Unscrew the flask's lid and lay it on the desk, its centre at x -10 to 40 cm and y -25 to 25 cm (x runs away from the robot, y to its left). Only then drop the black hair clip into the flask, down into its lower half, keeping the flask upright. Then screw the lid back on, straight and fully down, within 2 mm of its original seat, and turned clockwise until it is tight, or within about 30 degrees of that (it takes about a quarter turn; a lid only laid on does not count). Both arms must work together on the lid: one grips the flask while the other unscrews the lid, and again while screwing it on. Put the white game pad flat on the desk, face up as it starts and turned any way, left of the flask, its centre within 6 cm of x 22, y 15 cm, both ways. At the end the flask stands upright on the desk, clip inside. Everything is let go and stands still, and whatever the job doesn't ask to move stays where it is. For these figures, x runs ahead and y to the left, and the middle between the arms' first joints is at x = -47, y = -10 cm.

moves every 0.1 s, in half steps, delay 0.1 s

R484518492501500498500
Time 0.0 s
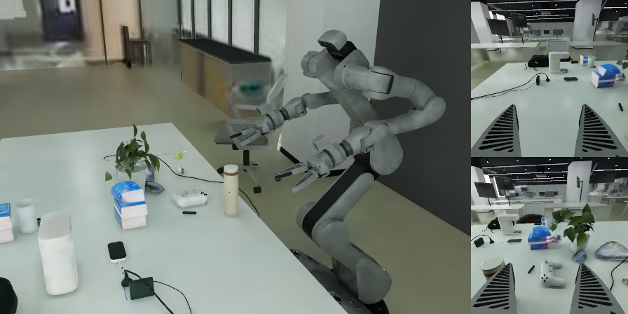C520 R501666746414538465464503593119e657612785 L544666626413539469467502594119e697609680

R467538484503500497500
R452546481503500497487
R443546482503502499487
R440546478503502499494
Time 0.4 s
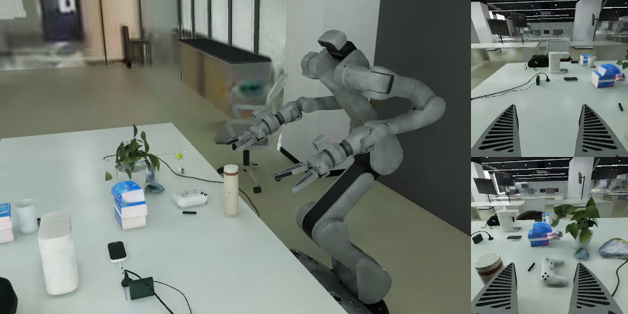C520 R495673742416541465463503593108e651622784 L544666626413539469467502594119e697609680

R458530487
R456526486505500498493
R449536484506502494493
R438540478506502494500
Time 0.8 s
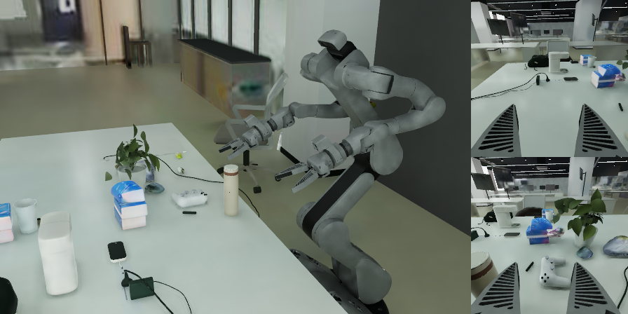C520 R485682738417545466463502593097e641636782 L544666626413539469467502594119e697609680

R453526488
R453526488504500495496
R447536483508500490500
R438538478508502488500
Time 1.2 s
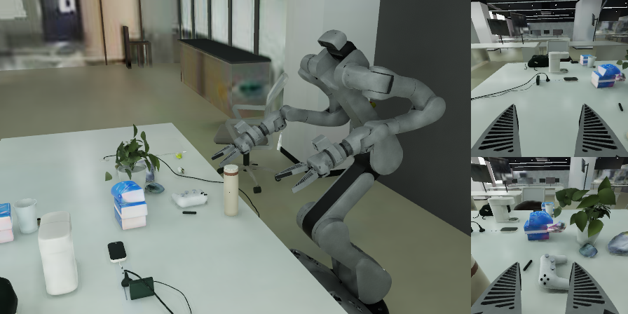C520 R477690734420550467463502593093e628647778 L544666626413539469467502594119e697609680

R452522487505502493500
R453526489505502493500
R450540486508500488500
R445542480509500486500
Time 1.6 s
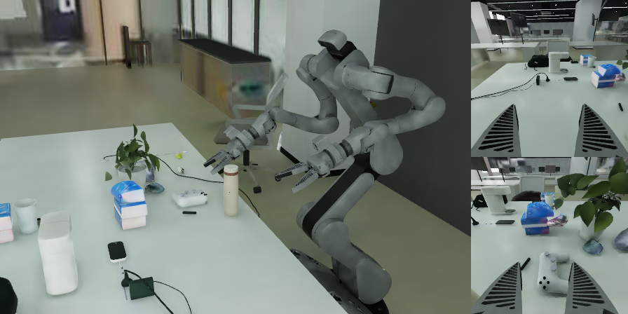C520 R469696730424557469463501593093e615654774 L544666626413539469467502594119e697609680

R455526490507502492500
R464524493504502495500
R472528496504502495500
R476528496504502495500
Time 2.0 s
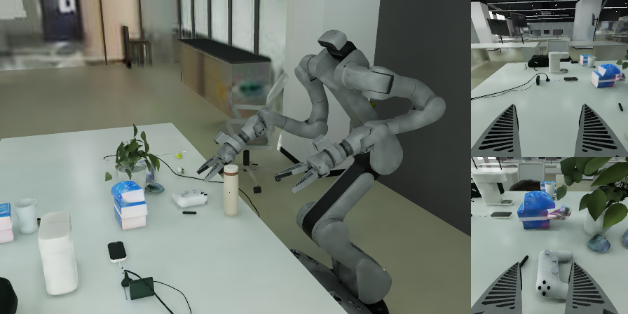C520 R462703727428563470463501593093e603659770 L544666626413539469467502594119e697609680

R479522499504500495500
R483518500
R485514499503500499500
R488512498
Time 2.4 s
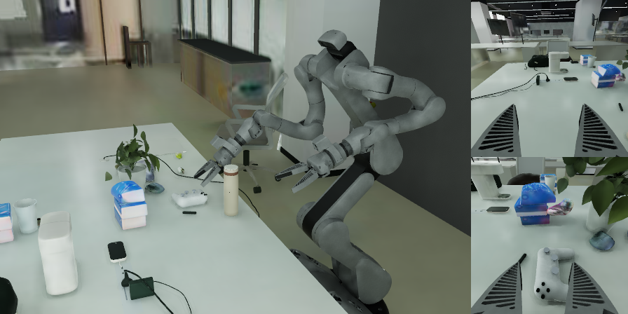C520 R459709727430566472463501593093e597660768 L544666626413539469467502594119e697609680

R488508498503502499500
R490506498
R489506502
R490508503503500499500
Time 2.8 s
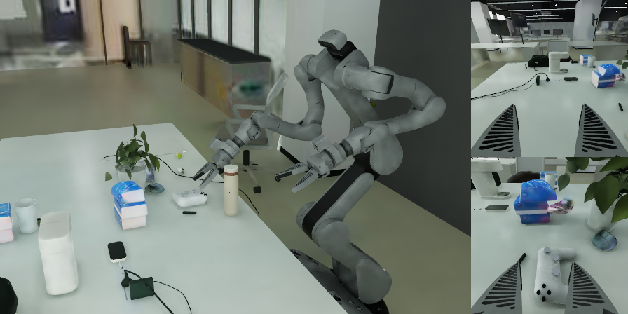C520 R458710726431566472463501593093e596660767 L544666626413539469467502594119e697609680

R490506503
R492502504
R495500502
hold
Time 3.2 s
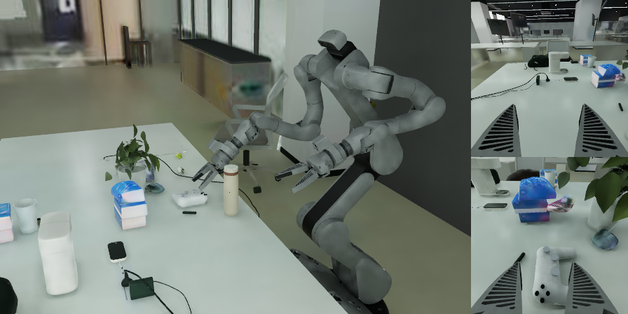C520 R457711726431567472463500593093e594660767 L544666626413539469467502594119e697609680

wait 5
R490522498
R482542496
R474556491
R469560487
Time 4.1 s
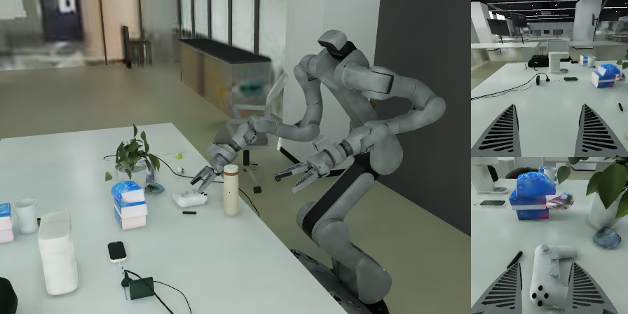C520 R455717726431567473463500593093e593660766 L544666626413539469467502594119e697609680

R474546489
R480534491
R480532491
R488520492500500500460
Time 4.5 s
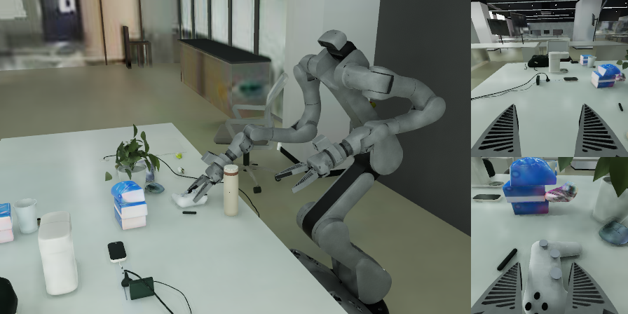C520 R450727724431567473463500593093e590660765 L544666626413539469467502594119e697609680

R494504494500500500460
R498498495499500502460
R499498497499500502460
R501498498500500500460
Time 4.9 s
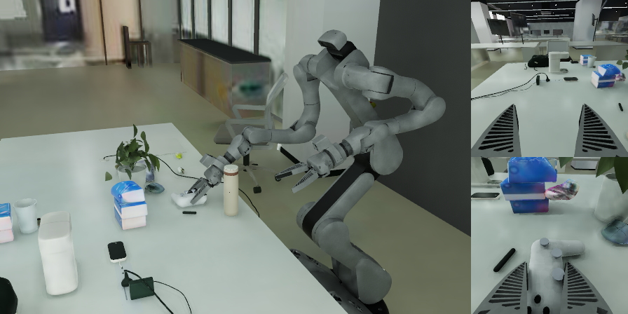C520 R449728724431567473463500593069e588660765 L544666626413539469467502594119e697609680

R501498498500500500460
R501478498
R501458498
R500448500
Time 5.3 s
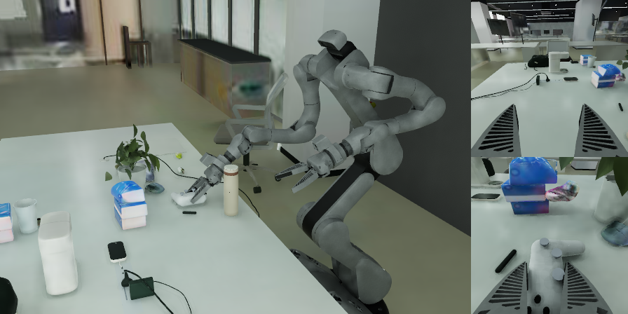C520 R449726723431567473463500593069e588660765 L544666626413539469467502594119e697609680

R498448499
R496466501
R496484501
R497496501
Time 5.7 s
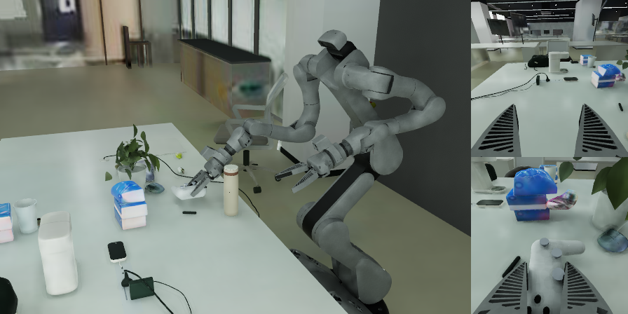C520 R450719723431567473463500593069e588660764 L544666626413539469467502594119e697609680

R495496502
R497496503
R497496501
R497496501
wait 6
R499482491500492500490
R497464484501484498490
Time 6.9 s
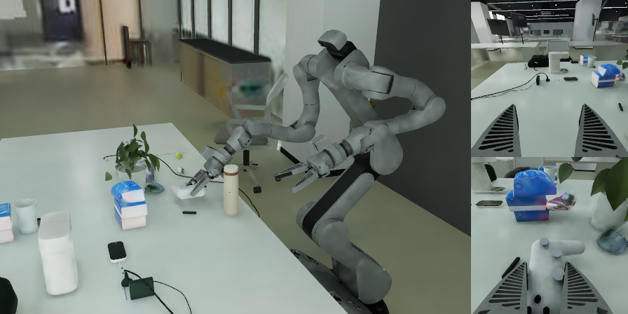C520 R449718723431567473463499593069e587660765 L544666626413539469467502594119e697609680

R494462451499472497490
R492470427499464496490
R496486441501472498490
R494496447501476498490
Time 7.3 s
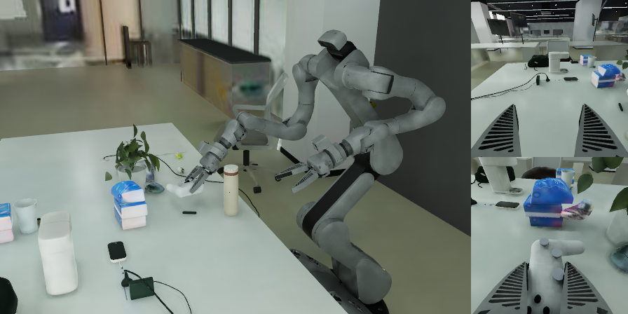C520 R447712716437568463448499586069e577661770 L544666626413539469467502594119e697609680

R501504426499472496490
R498498423499470496490
R497498427501472498490
R498502423501474498490
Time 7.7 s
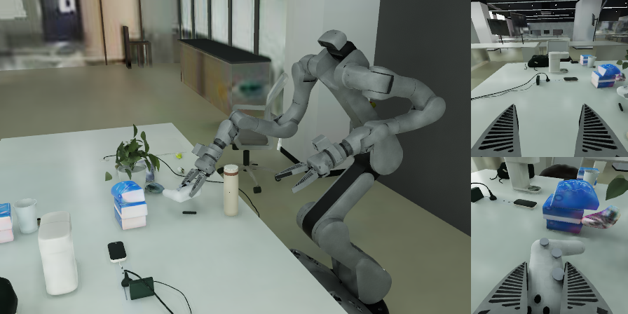C520 R446712702447570453433498574069e566659772 L544666626413539469467502594119e697609680

R503504416499474496490
R503500444499482497490
R503500444499484497490
R511506429501480498490
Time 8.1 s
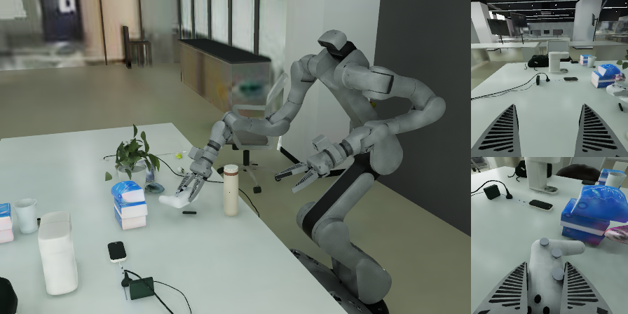C520 R446713690454572448424499565069e557656771 L544666626413539469467502594119e697609680

R510504419499478497490
R504500446499486497490
R506500447501488498490
R517504430501484498490
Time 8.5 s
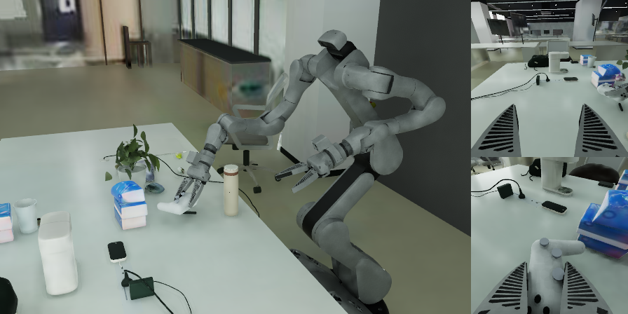C520 R447714679459573444418499558069e551654767 L544666626413539469467502594119e697609680

R518502415498482499490
R510498444498486499490
R514498443499488497490
R520502433499488497490
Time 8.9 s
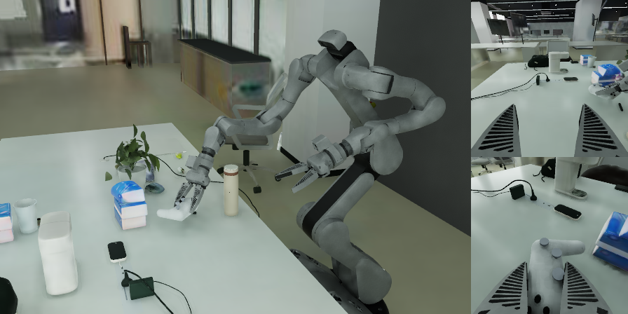C520 R448715668464573441414499551069e548652762 L544666626413539469467502594119e697609680

R526500416498486499490
R518498443498488499490
R520498444498490499490
R524500434498490499490
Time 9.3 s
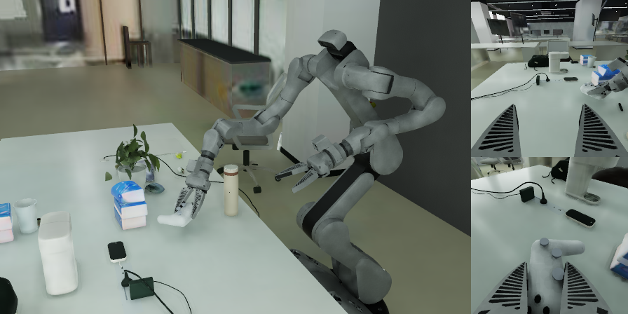C520 R450715656467572439411499546069e545650756 L544666626413539469467502594119e697609680

R531498420498490499490
R517496447498494499490
R519496447498494499490
R522500440
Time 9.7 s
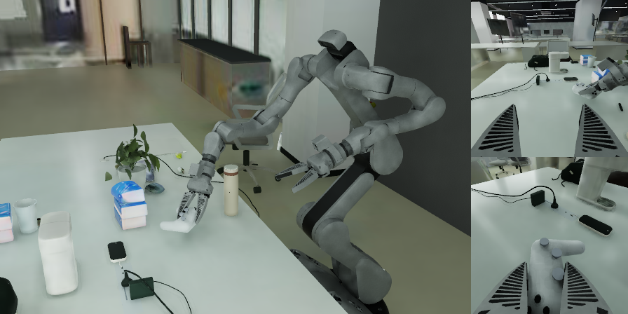C520 R455715643472572437409500541069e545647748 L544666626413539469467502594119e697609680

R526496427499494502490
R518496449
R518496451497498501490
R525498443
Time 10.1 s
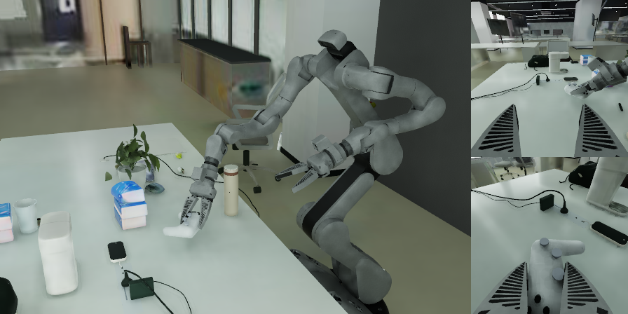C520 R459714632472571435408500540069e546645741 L544666626413539469467502594119e697609680

R536496430497498503490
R524496451
R526502452
R532506446497500501490
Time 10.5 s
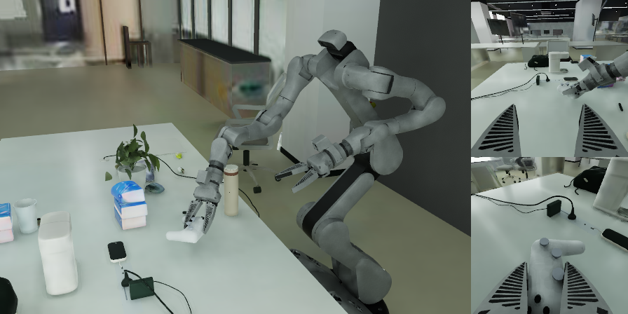C520 R464714622472570435408500540069e549642734 L544666626413539469467502594119e697609680

R542502430495500502490
R530504453
R531528467497496501490
R527544473e501494492
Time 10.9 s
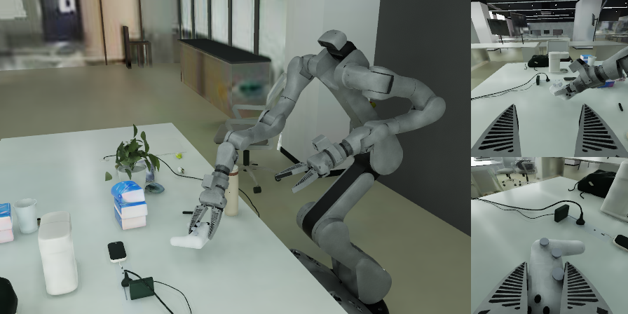C520 R470714611471568432408500539069e551640729 L544666626413539469467502594119e697609680

R526546475499494502490e497490490
R514532479
R509520486
R508518490
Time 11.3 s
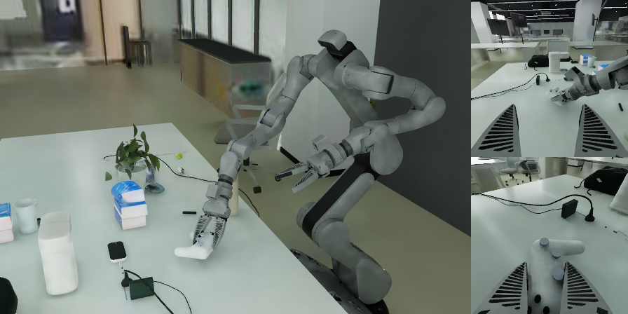C520 R473721608472567431407500537069e552639727 L544666626413539469467502594119e697609680

R501520496
R501520498
R501516498e491496501
R503514499e490496503
